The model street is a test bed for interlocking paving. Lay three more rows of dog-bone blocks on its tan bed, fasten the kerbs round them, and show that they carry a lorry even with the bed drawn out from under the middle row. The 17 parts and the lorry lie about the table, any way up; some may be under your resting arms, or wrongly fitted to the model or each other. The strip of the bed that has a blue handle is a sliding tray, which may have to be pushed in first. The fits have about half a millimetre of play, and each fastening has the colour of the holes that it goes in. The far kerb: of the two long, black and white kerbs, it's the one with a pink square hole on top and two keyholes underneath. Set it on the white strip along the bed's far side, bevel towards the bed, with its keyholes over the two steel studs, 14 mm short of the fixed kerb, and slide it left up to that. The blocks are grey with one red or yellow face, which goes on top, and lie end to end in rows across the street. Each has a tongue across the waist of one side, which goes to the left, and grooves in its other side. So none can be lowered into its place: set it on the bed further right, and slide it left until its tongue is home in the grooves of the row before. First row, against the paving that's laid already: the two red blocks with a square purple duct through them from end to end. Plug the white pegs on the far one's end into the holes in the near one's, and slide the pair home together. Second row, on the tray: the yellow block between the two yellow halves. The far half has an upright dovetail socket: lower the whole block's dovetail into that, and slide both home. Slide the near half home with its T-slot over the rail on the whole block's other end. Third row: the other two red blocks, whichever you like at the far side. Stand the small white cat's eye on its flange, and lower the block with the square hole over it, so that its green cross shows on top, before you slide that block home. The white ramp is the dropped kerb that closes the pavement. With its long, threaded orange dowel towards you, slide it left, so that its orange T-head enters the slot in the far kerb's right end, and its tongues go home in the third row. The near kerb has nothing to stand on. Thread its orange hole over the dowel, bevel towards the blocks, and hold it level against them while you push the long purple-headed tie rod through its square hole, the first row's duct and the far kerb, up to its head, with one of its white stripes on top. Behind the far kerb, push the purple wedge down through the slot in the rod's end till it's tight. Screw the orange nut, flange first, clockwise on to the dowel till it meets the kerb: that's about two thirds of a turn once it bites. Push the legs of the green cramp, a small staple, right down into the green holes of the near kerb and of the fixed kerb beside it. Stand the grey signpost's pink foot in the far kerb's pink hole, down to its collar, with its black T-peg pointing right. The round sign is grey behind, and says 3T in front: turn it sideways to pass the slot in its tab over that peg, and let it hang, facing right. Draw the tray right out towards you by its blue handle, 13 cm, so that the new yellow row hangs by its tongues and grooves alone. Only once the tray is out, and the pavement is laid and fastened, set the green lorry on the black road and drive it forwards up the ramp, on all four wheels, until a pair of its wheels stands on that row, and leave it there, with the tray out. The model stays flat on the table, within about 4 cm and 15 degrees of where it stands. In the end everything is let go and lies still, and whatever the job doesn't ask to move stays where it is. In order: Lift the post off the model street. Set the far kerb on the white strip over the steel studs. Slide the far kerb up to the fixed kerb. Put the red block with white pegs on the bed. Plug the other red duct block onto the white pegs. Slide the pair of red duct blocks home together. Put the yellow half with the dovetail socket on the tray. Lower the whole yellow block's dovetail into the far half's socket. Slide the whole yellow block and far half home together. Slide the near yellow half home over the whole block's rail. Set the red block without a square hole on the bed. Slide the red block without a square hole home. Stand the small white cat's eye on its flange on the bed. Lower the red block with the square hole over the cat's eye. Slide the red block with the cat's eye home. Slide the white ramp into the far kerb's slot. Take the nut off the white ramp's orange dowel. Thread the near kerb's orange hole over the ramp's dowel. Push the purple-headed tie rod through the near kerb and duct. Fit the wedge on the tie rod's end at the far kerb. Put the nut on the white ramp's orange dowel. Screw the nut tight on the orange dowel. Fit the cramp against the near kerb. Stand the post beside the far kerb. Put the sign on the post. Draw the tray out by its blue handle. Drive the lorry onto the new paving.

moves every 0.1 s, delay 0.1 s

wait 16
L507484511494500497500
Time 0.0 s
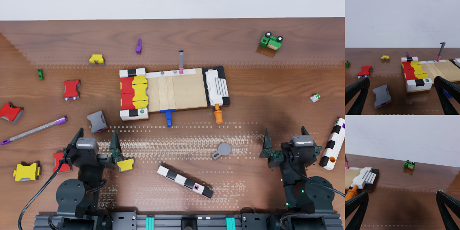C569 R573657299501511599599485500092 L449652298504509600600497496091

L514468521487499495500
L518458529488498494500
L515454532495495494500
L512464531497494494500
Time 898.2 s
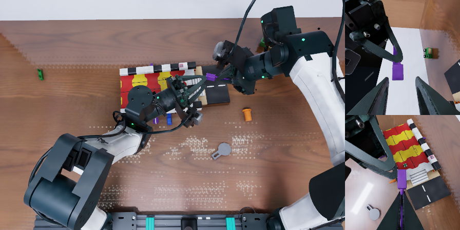C569 R528645329436575515529505596004 L520645327589497546506600493038

L484496489
L485497489
L485497489
L485496490
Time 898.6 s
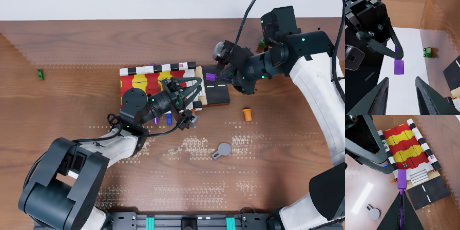C569 R528645329436575515529505596004 L517645326589497546506600494038

L488496492
L490496493
L492497493
L492497494
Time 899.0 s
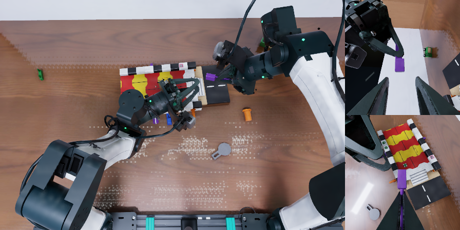C569 R528645329436575515529505596004 L515644325589497545506600494038

L492497494
L492497494
L492497494
L492497494
L492497494
L494497496
L497498497
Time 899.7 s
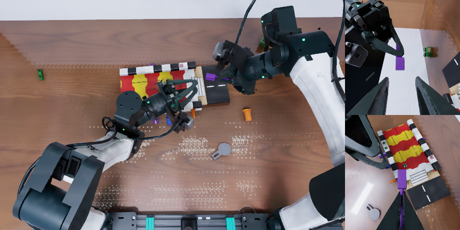C569 R528645329436575515528505596004 L514644324589497545507600494038

L498500498
hold
hold
hold
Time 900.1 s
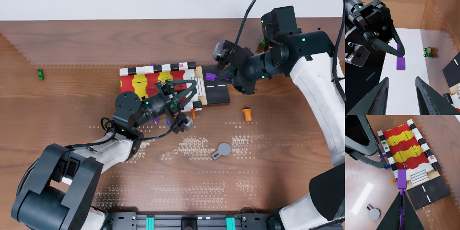C569 R528645329436575515528505596004 L514644323589496545507600494038

hold
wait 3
L499502506492499499507
L499504511484499497507
L498504516479499495500
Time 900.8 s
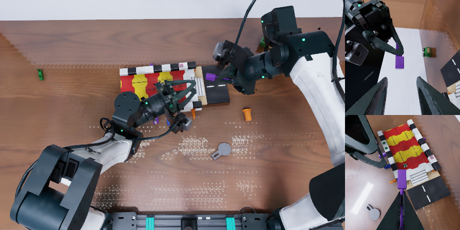C569 R528645329436575515528505596004 L513645324589499546507599489043

L499498519479499493500
L499497520478499493500
L499500519476499493500
L499500518476498492500
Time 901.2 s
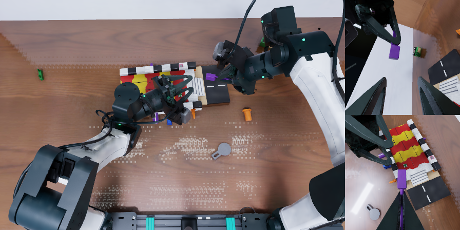C569 R528645329436575515528505596004 L511647328588507547512593465045

L499500518476498492500
L499501517475497492500
L498502517475497492500
L498502517475497492500
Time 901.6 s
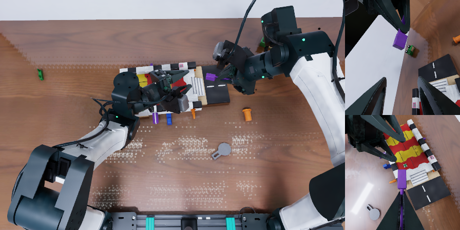C569 R528645329436575515528505596004 L510648332587513548520580443045

L498502517475497492500
L498503516475496492500
L498504515475496492500
L497505515475496492500
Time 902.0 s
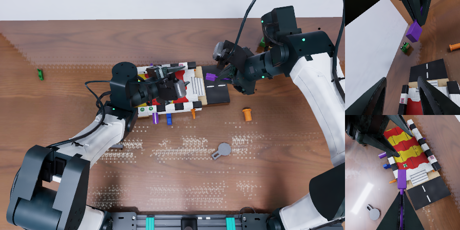C569 R528645329436575515528505596004 L508648336585520548528560425045

L496504515475495492500
L496504514475495492500
L497503513475495492500
L497503513475495492500
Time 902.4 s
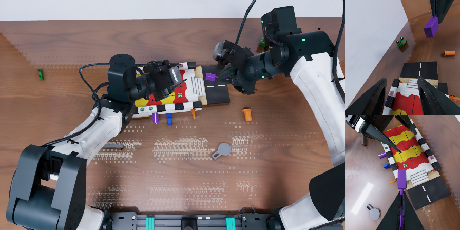C569 R528645329436575515528505596004 L505649338584527547537536414045

L496502512476495492500
L496501511476494492500
L496501511476494492500
L496501511476494492500
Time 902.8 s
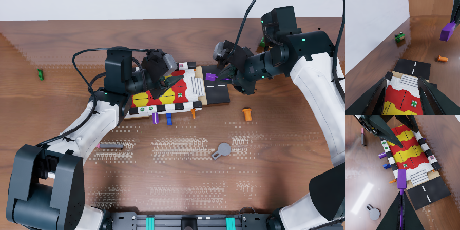C569 R528645329436575515528505596004 L503650340583533546545510411045

L496501510476493492500
L496501509476493492500
L496500509476493492500
L495499509477493491500
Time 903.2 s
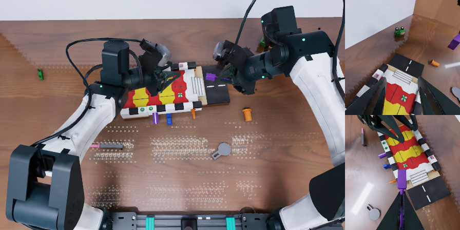C569 R528645329436575515528505596004 L500650342581539543552484416045

L495499508477492491500
L495499507476492492500
L495499507476492492500
L495497507478492492500
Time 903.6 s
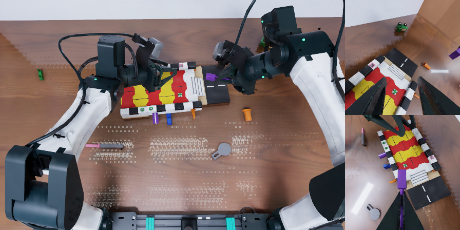C569 R528645329436575515528505596004 L497650342580544541558459430045

L495497506477492492500
L495497505477492492500
L495497506478491492500
L495496505478491492500
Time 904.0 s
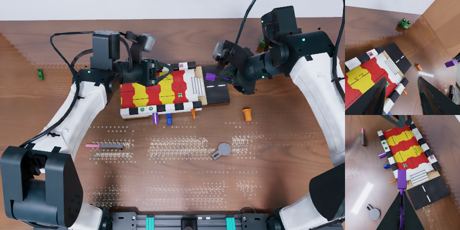C569 R528645329436575515528505596004 L494649342579548538561440448045

L495497504477491492500
L495496504477491492500
L495495503477491492500
L495495503478490492500
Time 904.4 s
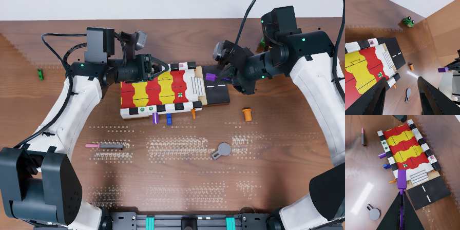C569 R528645329436575515528505596004 L491647341578552534561426473045

L495494503478490492500
L495495502478490493500
L496495503480491493500
L498496504485493494500
